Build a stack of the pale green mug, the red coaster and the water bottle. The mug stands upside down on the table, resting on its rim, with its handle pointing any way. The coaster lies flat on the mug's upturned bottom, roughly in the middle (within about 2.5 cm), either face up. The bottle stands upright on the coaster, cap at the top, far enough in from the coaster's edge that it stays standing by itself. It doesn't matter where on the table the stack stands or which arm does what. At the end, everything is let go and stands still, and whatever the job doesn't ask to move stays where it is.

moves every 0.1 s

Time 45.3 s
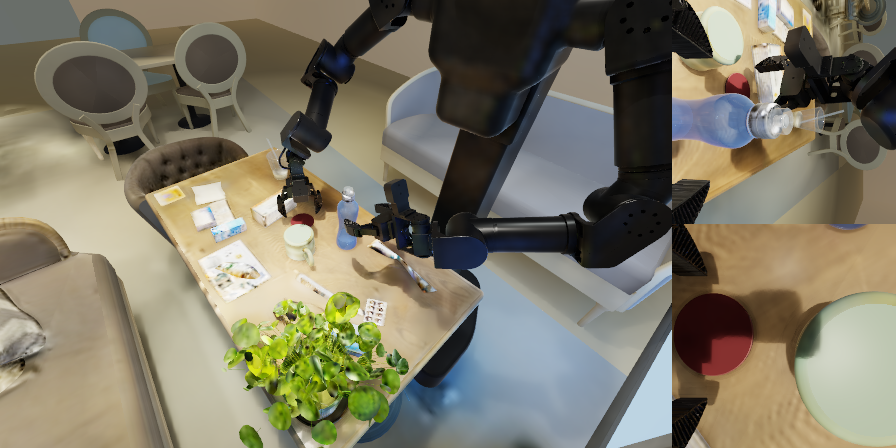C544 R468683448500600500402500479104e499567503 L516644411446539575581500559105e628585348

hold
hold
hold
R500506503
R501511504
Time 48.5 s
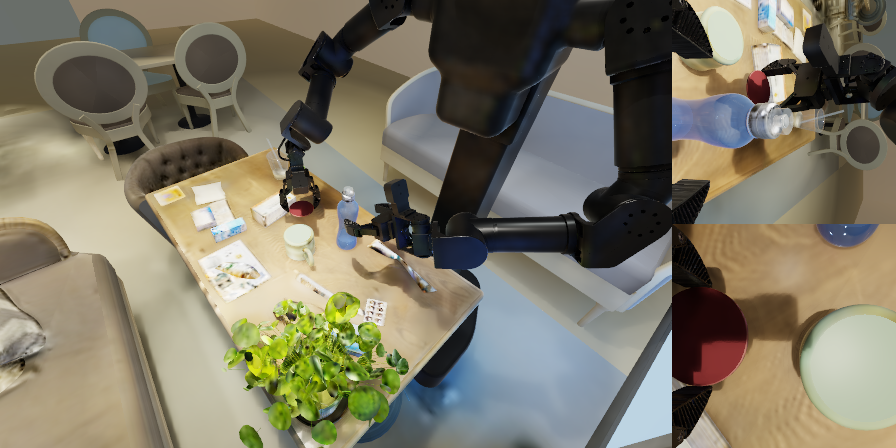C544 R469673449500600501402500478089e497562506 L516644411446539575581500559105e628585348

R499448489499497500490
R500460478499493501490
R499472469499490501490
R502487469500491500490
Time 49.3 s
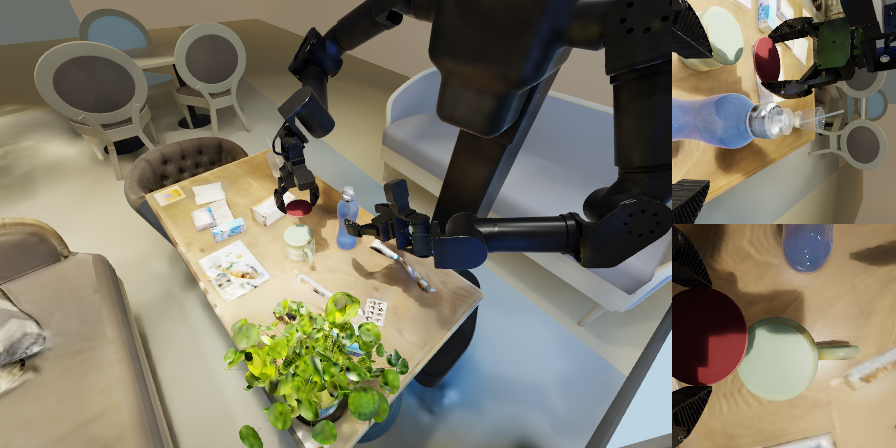C544 R469659430500600500409500458089e490560498 L516644411446539575581500559105e628585348

R500506473500492500490
R500506474500492500490
R501506475500493500490
R499503485500496500490
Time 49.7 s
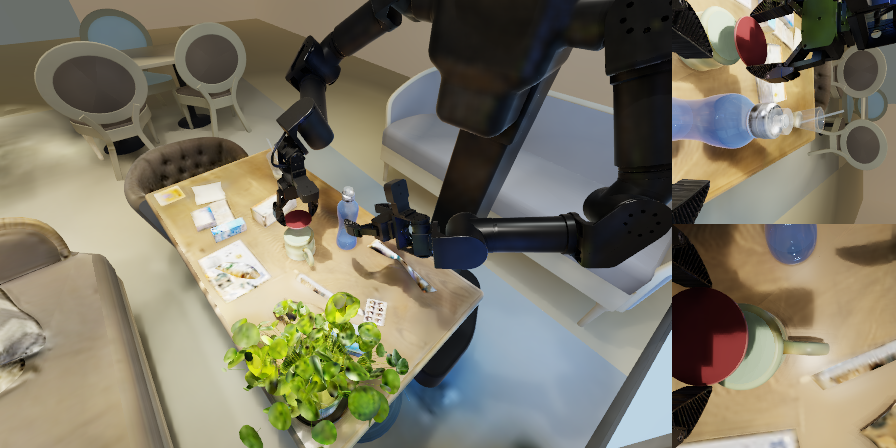C544 R470661419500600500415500447089e488564489 L516644411446539575581500559105e628585348

R500504488500496500490
R499505488500496500490
R502505487500496500490
R500504490
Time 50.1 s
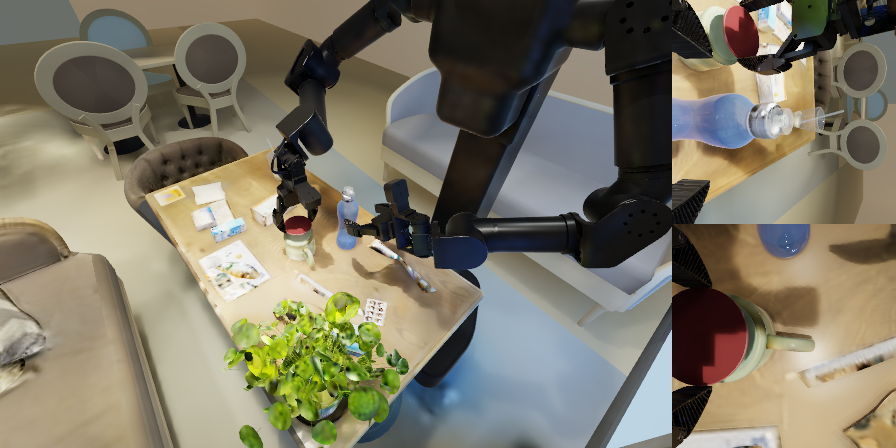C544 R470663414499600500418500443089e488565486 L516644411446539575581500559105e628585348

R500503495500498500490
R500504498
R499505500
R500506499
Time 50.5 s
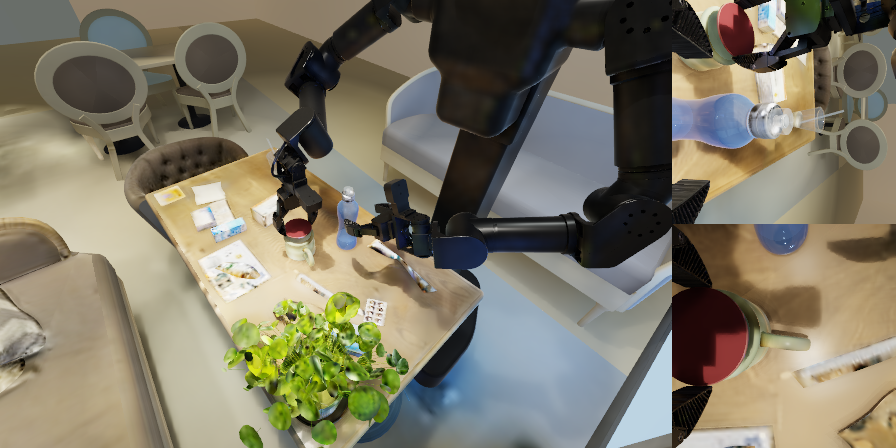C544 R470665413499600500419499442089e488566484 L516644411446539575581500559105e628585348

R500507499
R501508499
R500505500
hold
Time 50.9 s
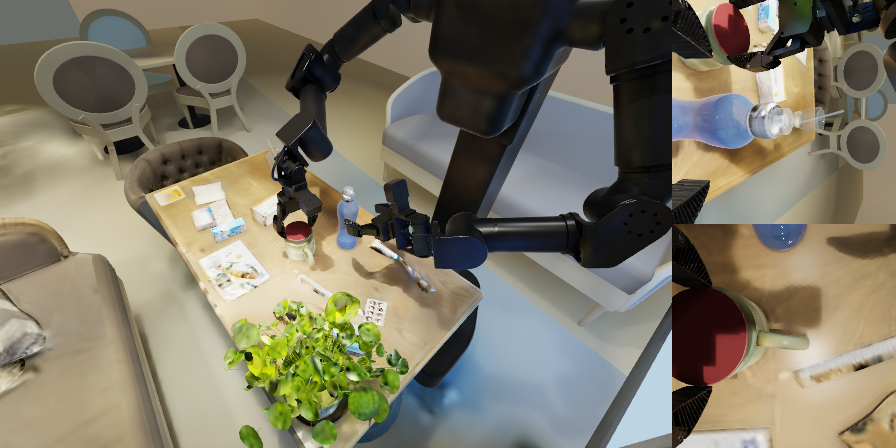C544 R470667412499600500419499442089e489567483 L516644411446539575581500559105e628585348

hold
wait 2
L498502506
L495504512
L493507518501500500487
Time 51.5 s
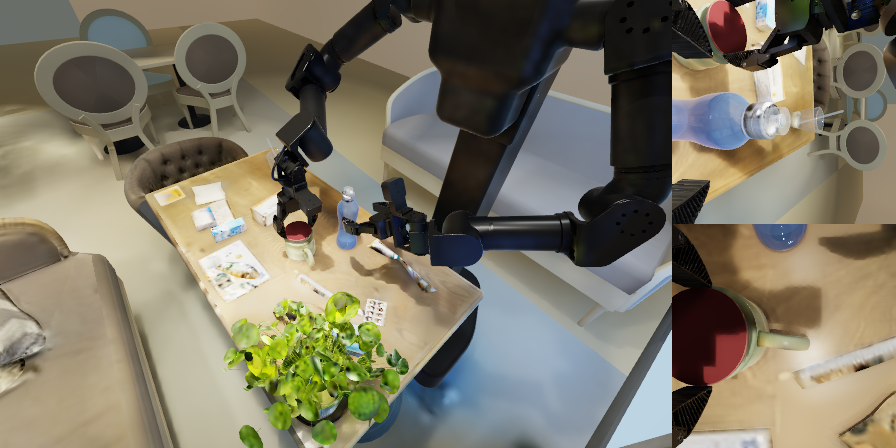C544 R470667412499600500419500442089e489567483 L515644413446539574581500559105e627586349

L492509520500500500487
L491510519500500500489
L491509517500500499494
L493508511
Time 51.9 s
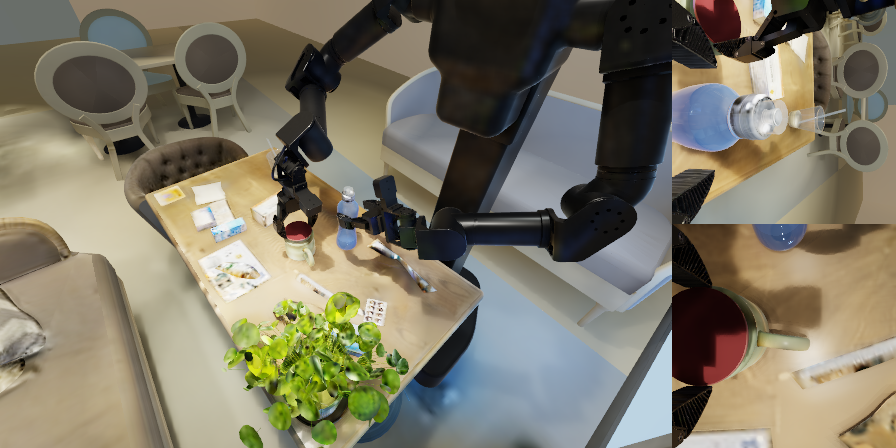C544 R470667412499600500419500442089e489567483 L510648421446539574581500559092e621589354

R500502501 L494505509
R501504502 L495505508
R501505502 L496504508
R501504501 L497504506
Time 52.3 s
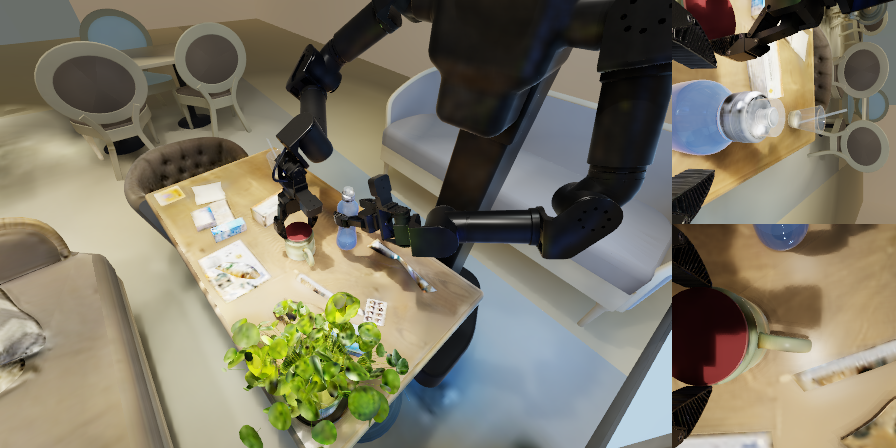C544 R470669413499600500419500442089e489568483 L508649424446539574581500559092e619590357

R501503501 L497504505
R501504501 L497503506
R500505500 L497503506
R500505500 L498503505
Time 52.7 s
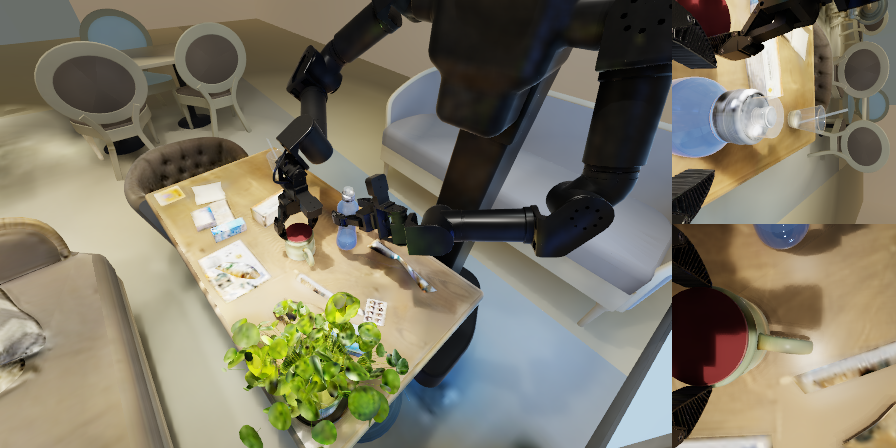C544 R470670413499600500419500442089e489568483 L506650426446539574581500559092e617590358

R500502500500499499517 L499503503500500500460
R501500500500499499517 L500502501500500500460
R499499500500500500514 L501501500500500500460
R499499500500501500507 L501500500500500500472
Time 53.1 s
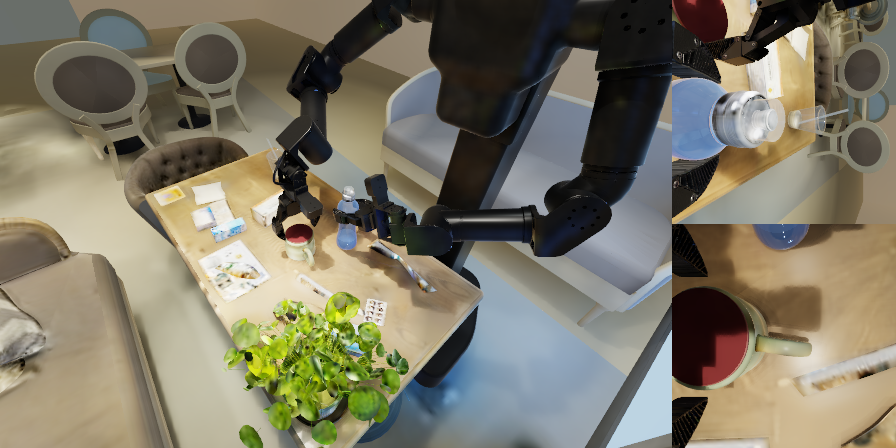C544 R470671413500600500419500441103e490568483 L506651427445539574581500559067e616590359

L501500501500500500473
L501500501500500500473
L500500500500500500473
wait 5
R495485501500500501500 L500482500
R490469502500500502500 L500464500
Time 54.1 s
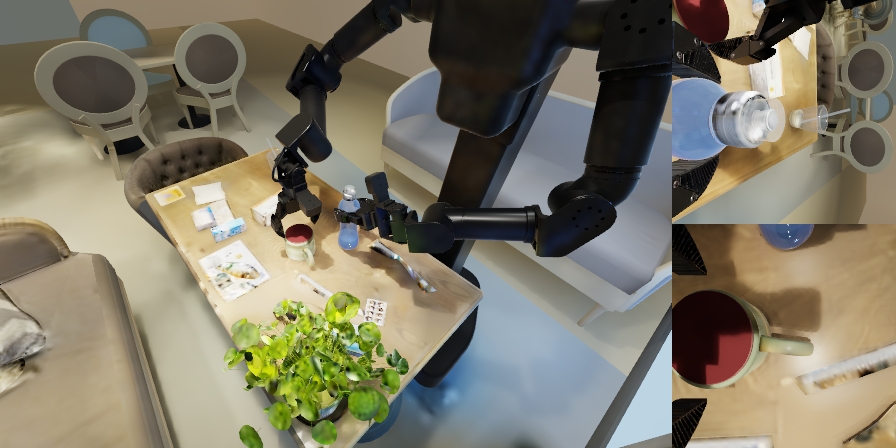C544 R470669414501600500419501442105e489567484 L507650426446540574581499559067e617590358

R473462504499499506500 L497445502
R461462506498499508500 L497438501
R455463510498500508500 L487438497501498502490
R454464509497500508500 L477440495501496503490
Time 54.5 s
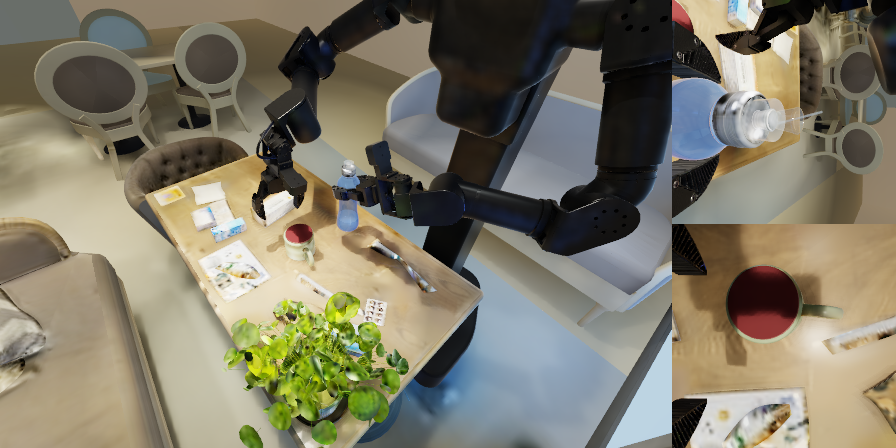C544 R457654416492600498419492441105e484559490 L506629427446540574580498560067e621588353

R460471508498500507500 L474460494500495502490
R466476507498500506500 L475477495500495502490
R474482505499500505500 L480490496500496501490
R475485505499500505500 L477493495500496501490
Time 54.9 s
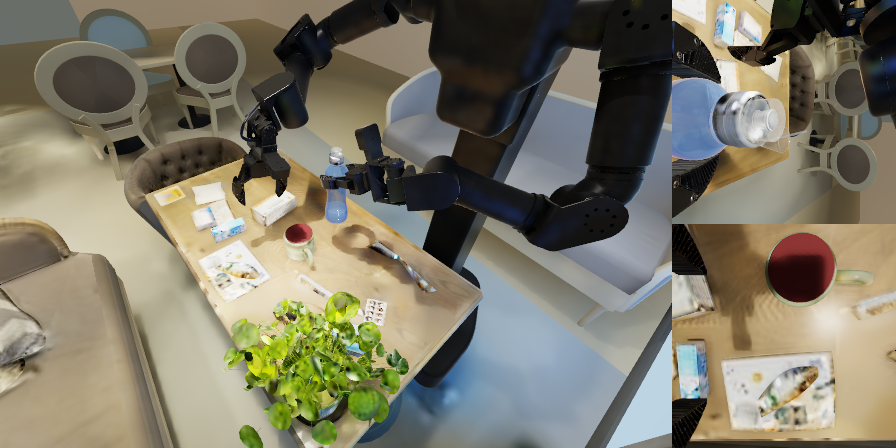C544 R442643419482598496420483442105e482552494 L496618424440539569575500566067e615588354

R476487505499500504500 L472496493500494500490
R472487507499500505500 L469498492500493501490
R472487506499500505500 L469500492501494501490
R472489507499500505500 L469503492500494500490
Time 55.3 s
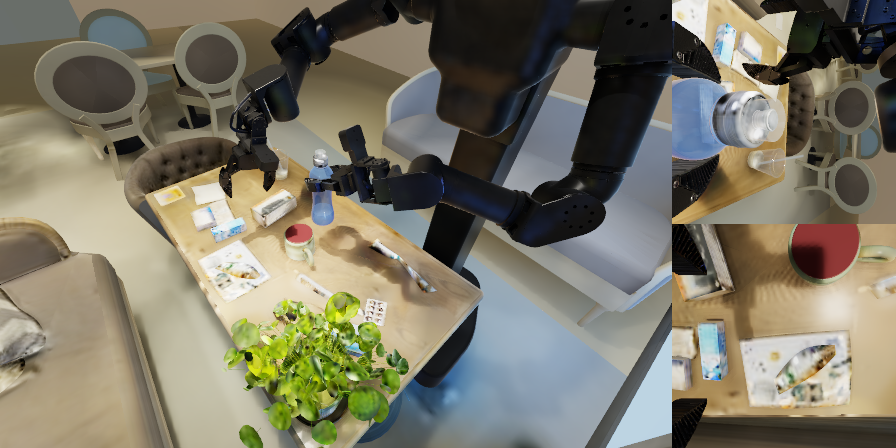C544 R431638421477597494422477442105e481549496 L484619422434539564569500572067e608589357

R471489507499500505500 L468502491500493501490
R471491508499501504500 L469502492500493501490
R470492507499501504500 L470504492500493500490e478495502
R470494508499500505500 L470504493500494501490e477493500
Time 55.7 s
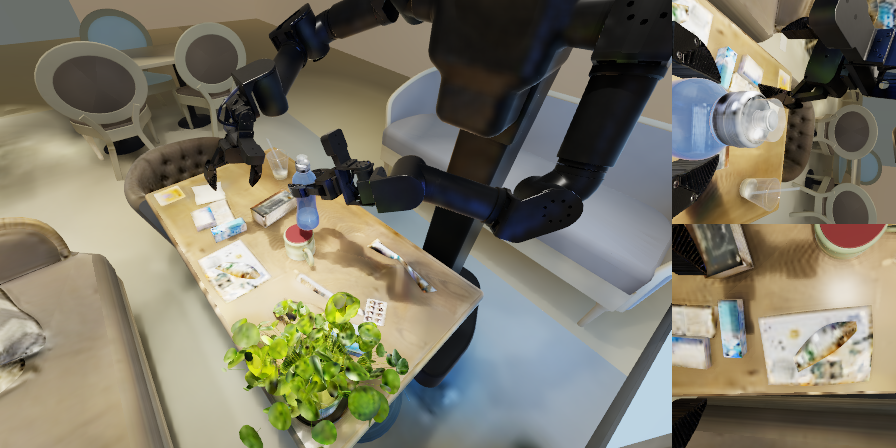C544 R420634424471595492423472442105e481547496 L472621418428539557562500579067e600588360

R470495508499500505500 L471506493500495501490
R471497509499500504500 L481511496500496500490
R471497507499500504500e501504498 L489513498
R482498505e501504498 L495509498e493496494
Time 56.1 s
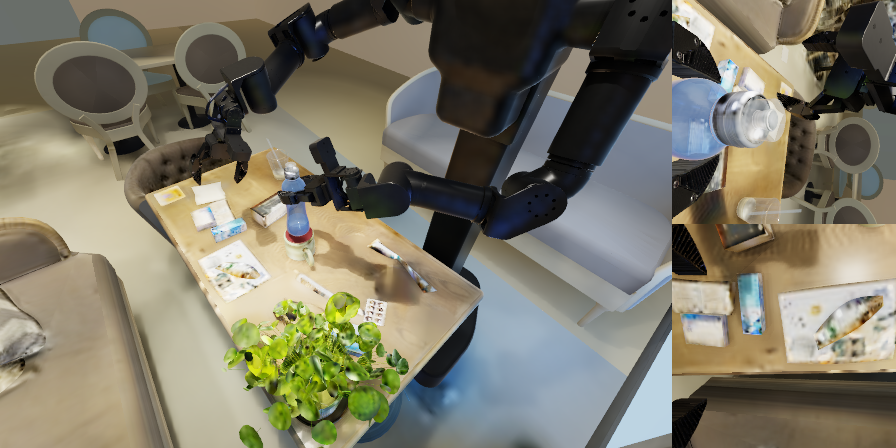C544 R409633426465593491425467443105e481547496 L465626417425539554558500581067e595587362

R487500504499501502500 L498503500e494495490
R486500504 L498498499
R485499504500500502500 L498498500
R487498502 L499498500
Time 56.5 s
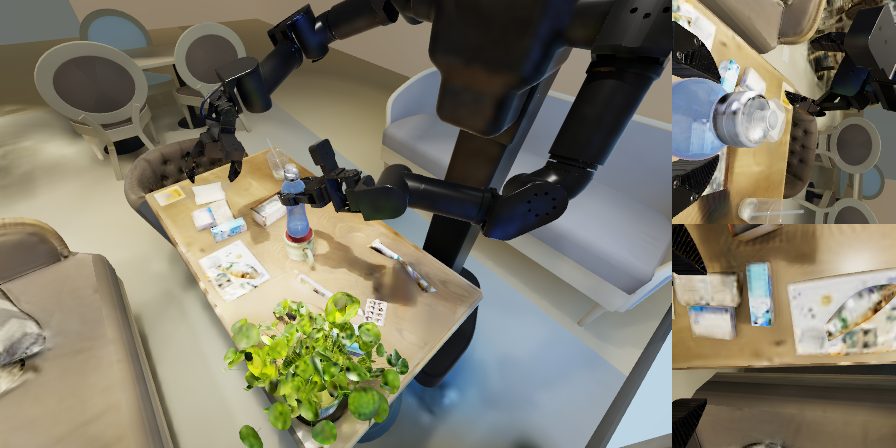C544 R403632428463593490426465443105e480547495 L465627417425539553558500581067e594586360

R494500501 L499497500
R495500502500500502500 L499497501e496495490
R494500501 L499498500e495494488
R493500502
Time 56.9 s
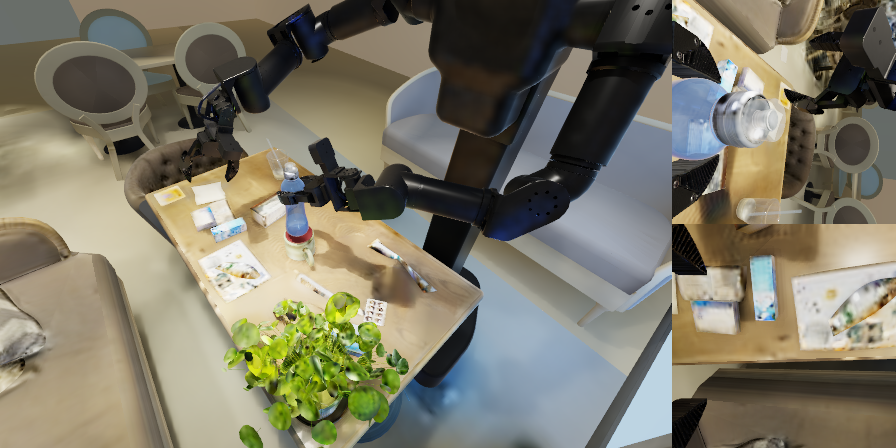C544 R401632428462592490426463443105e480548495 L465626417425539554558500581067e593585358

R492500502500500501500
R493500502
R494500502
R496500501 Le496495492
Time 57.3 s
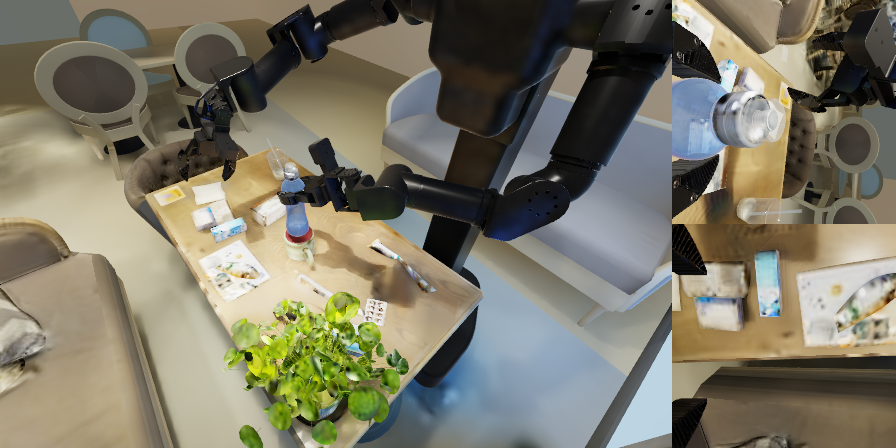C544 R399632429461592490426463443105e480548494 L465626417425539554558500581067e593584357

Le497496493
hold
hold
hold
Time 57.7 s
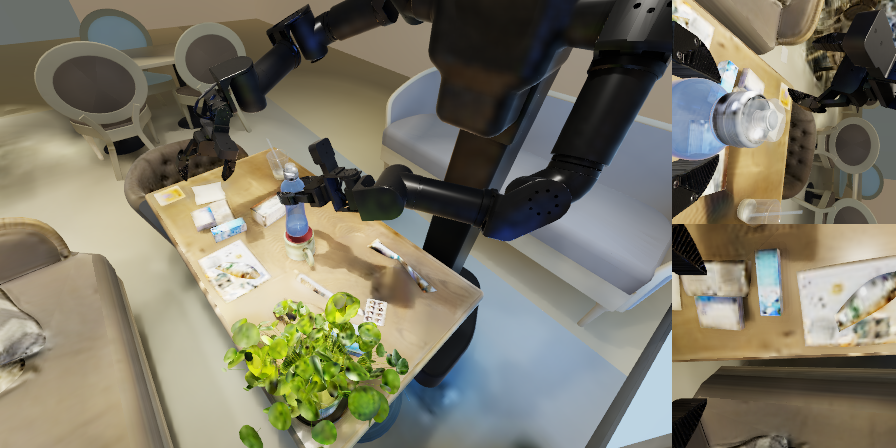C544 R398632429461592490427463443105e480548494 L465626417425539553558500581067e592584356

hold
hold
hold
hold
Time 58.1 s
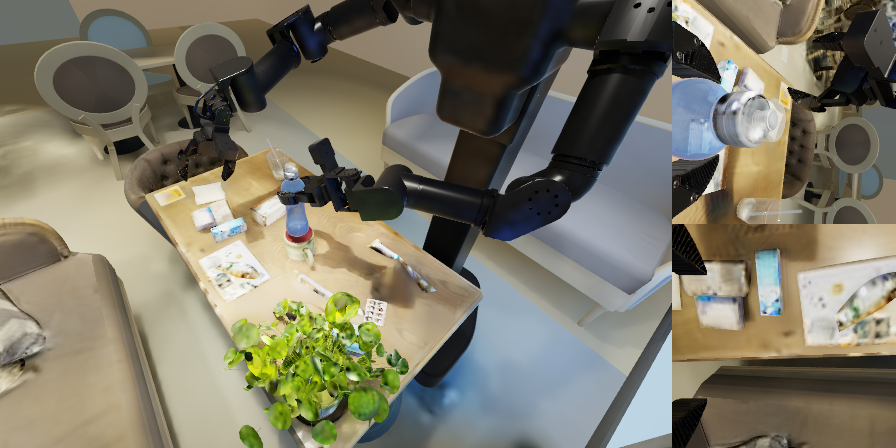C544 R398632429461592490427463443105e480548494 L465626417425539554558500581067e592583356

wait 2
L500505501
L500510502
L501510502
L501508503
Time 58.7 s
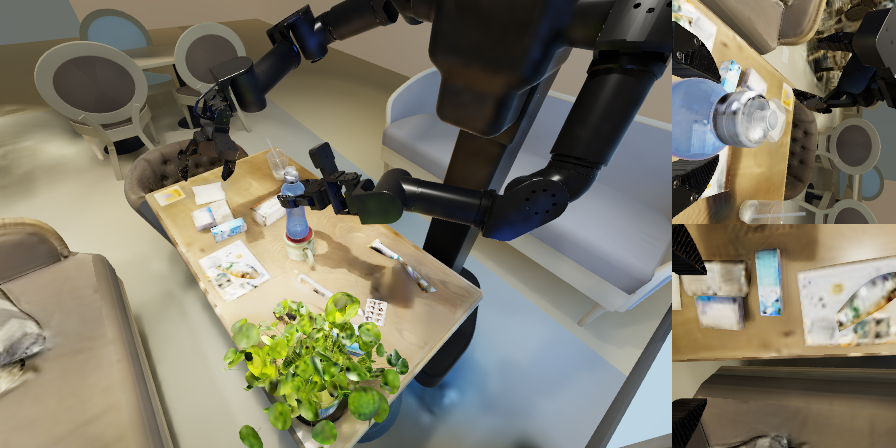C544 R398632429461592490427463443105e480548494 L465629417425539553558500582067e592584356

L500504502501500500539
L501502503501500500539e498498497
L502502502500500500534e498497496
L502503499499501499518
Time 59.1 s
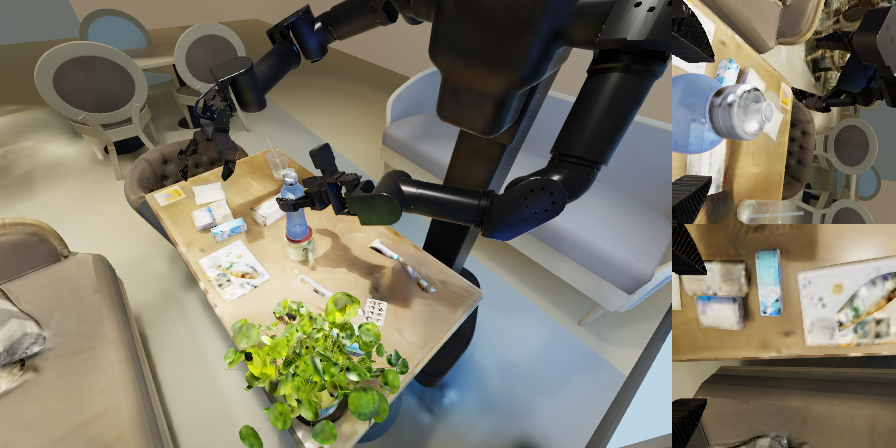C544 R398632429461592490427463443105e480548494 L464629417424538553558500582100e591583356

L501503500500501499505
L501502500
hold
hold
L507497496
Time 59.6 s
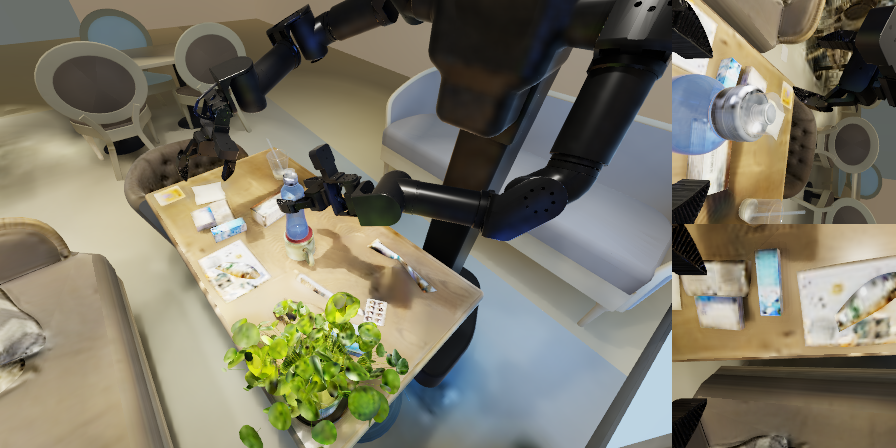C544 R398632429461592490427463443105e480548494 L465629417425538554558500581105e591583356

L513494491
L517491487
L518489486
L512492491
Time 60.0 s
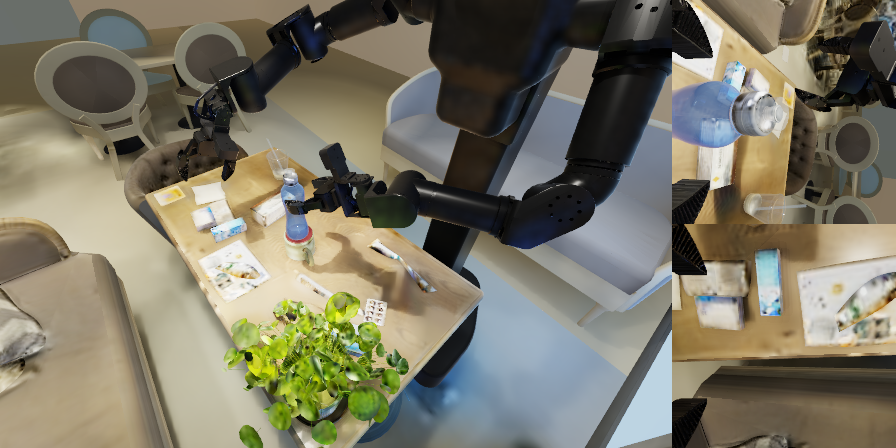C544 R398632429461592490427463443105e480548494 L471626413425539554558500581105e598583350

L510494493
L511494492
L511494491
L508494493
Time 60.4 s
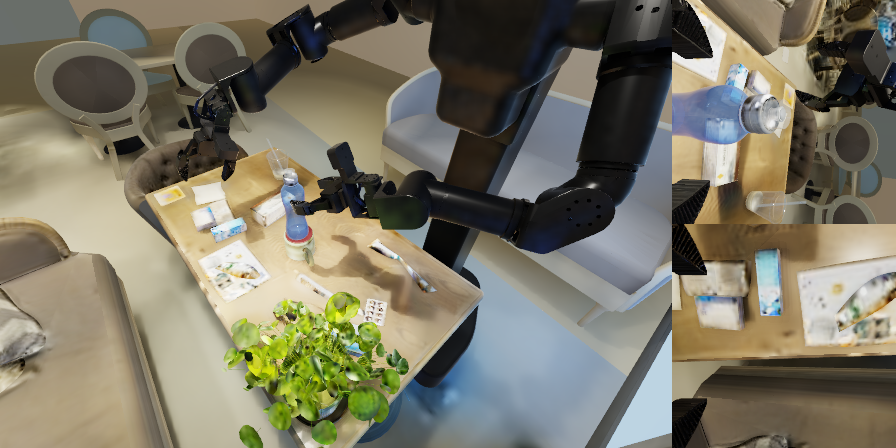C544 R398632429461592490427463443105e480548494 L476624409425539554558500581105e602582346

L504496497
L503498497
L505497497
L506497495
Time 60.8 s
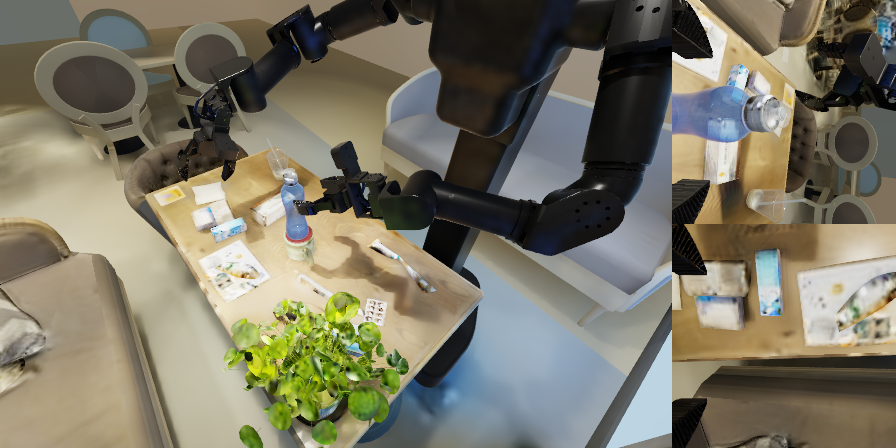C544 R398632429461592490427463443105e480548494 L478623408425539554559500581105e604582345

L505497495
L505497496
L504498497
L501499498
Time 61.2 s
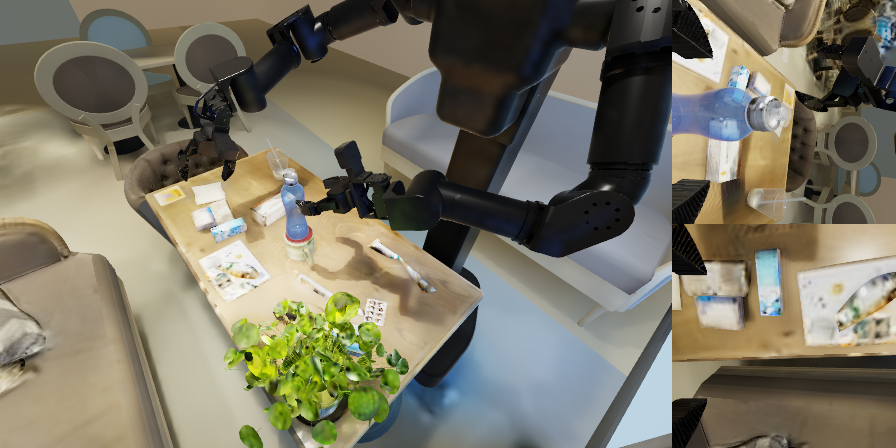C544 R398632429461592490427463443105e480548494 L480622407425539554559500581105e606582343

L500499499
hold
hold
hold
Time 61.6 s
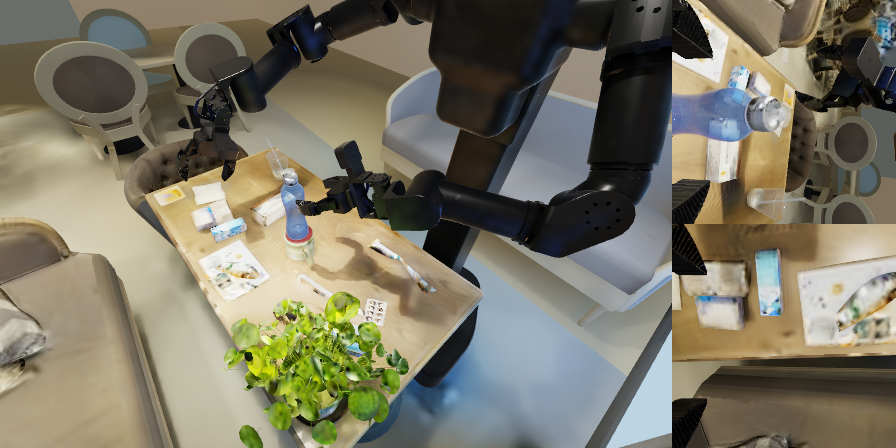C544 R398632429461592490427463443105e480548494 L480622407425538554558500581105e606582343

hold
hold
hold
hold
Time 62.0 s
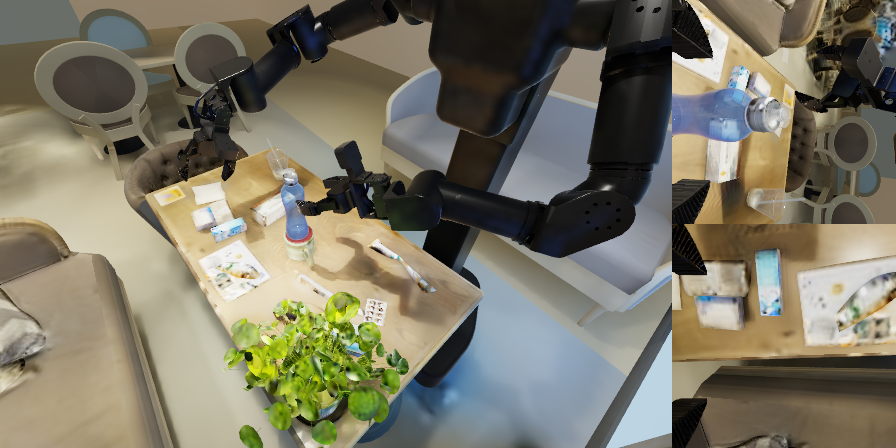C544 R398632429461592490427463443105e480548494 L480622407425538554558500581105e606582343

hold
hold
hold
hold
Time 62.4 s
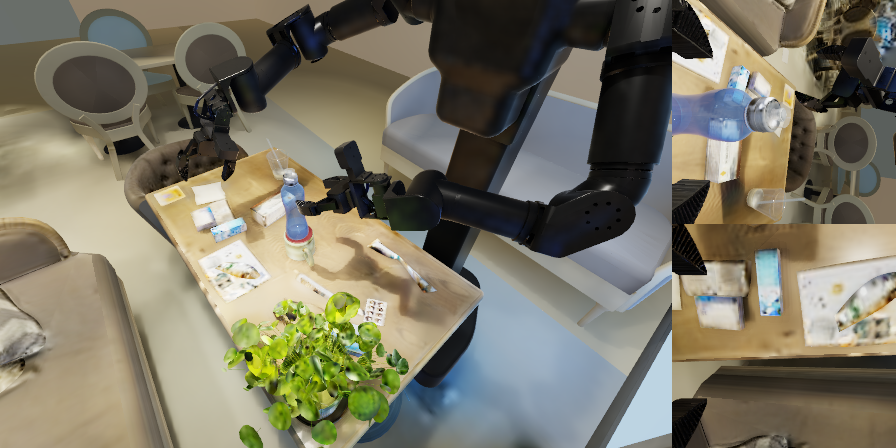C544 R398632429461592490427463443105e480548494 L480622407425538554558500581105e606582343

done
